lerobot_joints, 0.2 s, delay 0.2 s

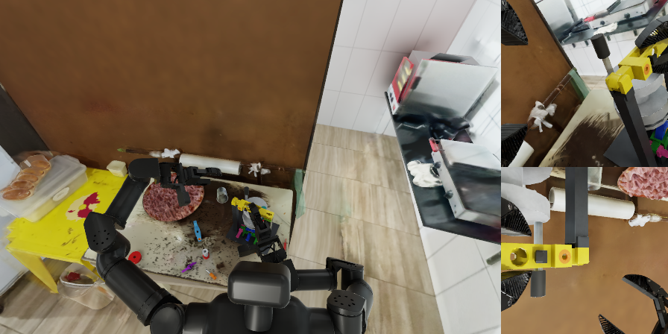R joints -47 -34 89 -132 65 71 20, 485 29 279, 92 40 -2, 2 0 100, 38. L joints 75 122 89 -69 -24 -59 -17, 589 200 364, 45 -71 -55, 8 64 -77, 86. Camera -121 26 1207, 68 1 -73, 4 -100 2
{"right_j1.pos": -46.9, "right_j2.pos": -33.7, "right_j3.pos": 89.4, "right_j4.pos": -132.5, "right_j5.pos": 65.4, "right_j6.pos": 70.9, "right_j7.pos": 19.9, "right_grip.pos": 37, "left_j1.pos": 75.5, "left_j2.pos": 122.4, "left_j3.pos": 88.6, "left_j4.pos": -68.6, "left_j5.pos": -23.9, "left_j6.pos": -58.9, "left_j7.pos": -16.9, "left_grip.pos": 81}

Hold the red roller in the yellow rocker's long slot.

{"right_j1.pos": -46.8, "right_j2.pos": -34.2, "right_j3.pos": 89.7, "right_j4.pos": -133.2, "right_j5.pos": 66.2, "right_j6.pos": 71.3, "right_j7.pos": 20.1, "right_grip.pos": 37, "left_j1.pos": 75.5, "left_j2.pos": 122.4, "left_j3.pos": 88.6, "left_j4.pos": -68.6, "left_j5.pos": -23.9, "left_j6.pos": -58.9, "left_j7.pos": -16.9, "left_grip.pos": 82}
